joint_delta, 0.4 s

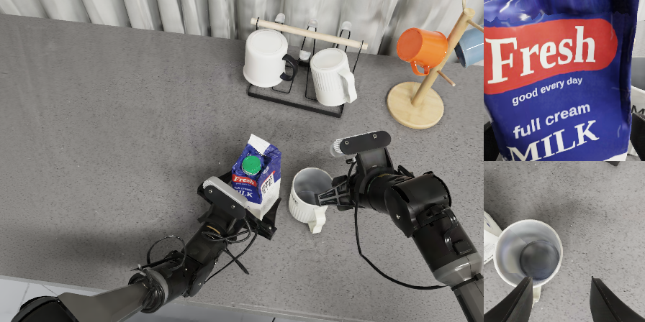R joints 26 93 -86 -2 57 6, 374 -125 166, 50 19 -84, 35 -94 0, 44. L joints -38 99 -42 -14 -39 8, 384 40 89, 86 -46 -23, -48 -88 0, 98. Camera 12 40 866, 49 3 -87, 9 -100 2

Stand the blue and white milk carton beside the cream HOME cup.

R500500500500500500501 L485430567476498517501
